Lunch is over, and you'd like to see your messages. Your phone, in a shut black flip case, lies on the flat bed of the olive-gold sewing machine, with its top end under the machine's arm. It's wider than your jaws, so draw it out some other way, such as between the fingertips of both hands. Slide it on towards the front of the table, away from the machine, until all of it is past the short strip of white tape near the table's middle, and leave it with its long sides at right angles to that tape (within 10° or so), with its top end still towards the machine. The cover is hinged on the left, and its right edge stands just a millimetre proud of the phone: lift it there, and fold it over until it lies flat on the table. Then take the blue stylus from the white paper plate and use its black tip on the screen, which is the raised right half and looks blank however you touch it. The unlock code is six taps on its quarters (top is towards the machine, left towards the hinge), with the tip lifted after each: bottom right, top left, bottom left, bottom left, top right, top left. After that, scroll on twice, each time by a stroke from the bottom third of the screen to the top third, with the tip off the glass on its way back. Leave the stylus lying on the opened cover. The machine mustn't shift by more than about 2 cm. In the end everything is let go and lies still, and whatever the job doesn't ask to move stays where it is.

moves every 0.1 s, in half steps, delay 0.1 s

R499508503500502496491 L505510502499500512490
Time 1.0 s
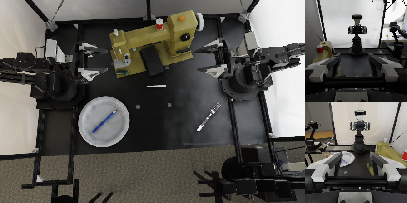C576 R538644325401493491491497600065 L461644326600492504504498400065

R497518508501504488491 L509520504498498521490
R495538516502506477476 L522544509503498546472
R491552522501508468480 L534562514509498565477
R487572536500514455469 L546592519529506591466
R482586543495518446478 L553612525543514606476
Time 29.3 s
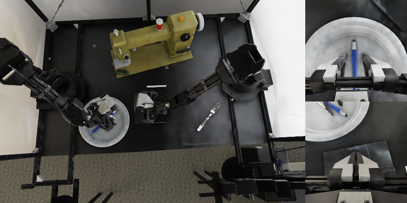C576 R479723297429570509511498599000 L446723287527594522570497429035

R488500504 L499506507
R488500504 L500506504
R488498504 L500506504
R490500503 L500506504
R490500503 L500506504
R491498505 L499506507
R496498505 L500506504
L501506506
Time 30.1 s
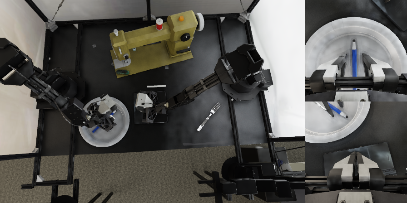C576 R478723297429570508510499599000 L446723287527594522570497429035

R497500504 L500506504
R496496502 L500506504
R497498504 L500504504
L500506504
L500506504
L500506504
L500506504
L499506507
L500506504
L500506504
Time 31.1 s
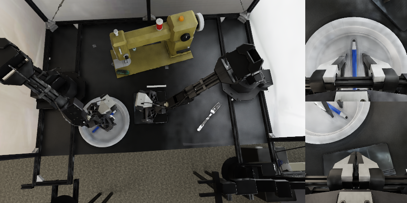C576 R477723297429570508510499599000 L446723287527594522570497429035

L499508507
R502500495 L498506505
R504500494 L499506507
R501500493 L500506504
R503486496 L500506504498498501466
R505476497 L500506504498498501466
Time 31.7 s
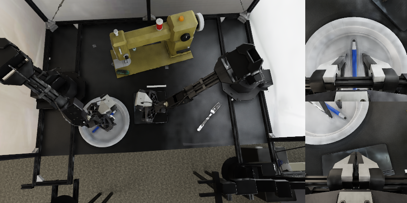C576 R477723298429570509510498599000 L446723287527594522570497429028

R521442496499498503514 L500506504498498501480
R534412496498496505505 L497506504498498501491
R577396492498496505506 L497506504498498501491
R613398489497494504500 L499504503498498501491
R643414485500492504520 L499494503
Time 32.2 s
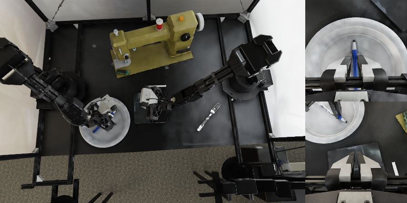C576 R486710298428569508509499600007 L446723287527594522570496429010

R656430488500492504517 L499482503
R665452492501492502526 L497456504
R668464495501494502519 L501434502
R658478498501494502524 L531418500486484494491
R648488499501494502516 L556412500476472488491
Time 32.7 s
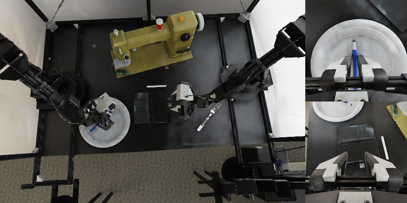C576 R519695296425566503504500600044 L445716288526594523571498430010

R620500501502498499516 L595418505467452492491
R600506503503498496509 L618426507462440501491
R568512506503500496505 L633440510455436514491
R547514505 L638450510447436520491
R526516507 L641458508439442522491
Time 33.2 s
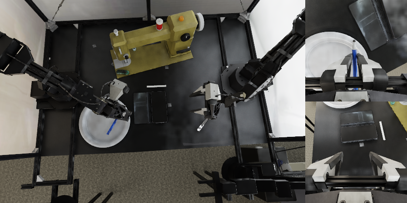C576 R541692295424565501502501600064 L466702288517598507592487463010

R513514503 L643460508433448523491
R506514504 L646464508426458518491
R505514502 L648464507421466513491
R505514502 L638468506422474506491
R505514502 L629470506424482501491
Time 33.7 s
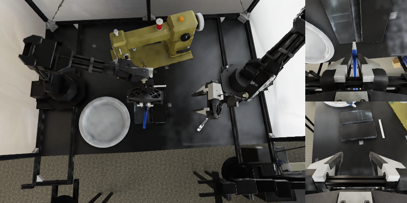C576 R543692295424565501503501600064 L495698289503592460600497500010

R504510503 L606476504436488497491
R504508503 L588480504444492495491
R503504501 L559482501461494493491
L535486502475496495491
L522478500486498494491
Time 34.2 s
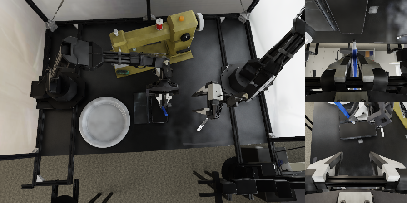C576 R543694295425566502502500600064 L512699289504569428600502508010

L516474501492498493491
L516468505495496491491
L513470504495496491491
L514470506495496491491
L513470507495498491491
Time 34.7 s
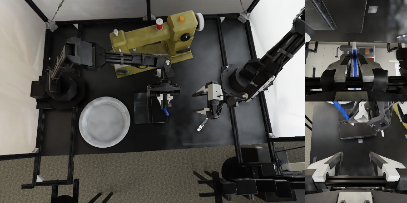C576 R543694295425566502502499600064 L513700289504567426600503508010

L512474505498498492491
L509478504499498494491
L505480502
L504484500
L503492501
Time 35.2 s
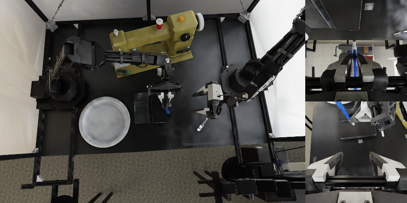C576 R543694295425566502502499600064 L515697289506566425600501509010

L500496500
hold
hold
hold
hold
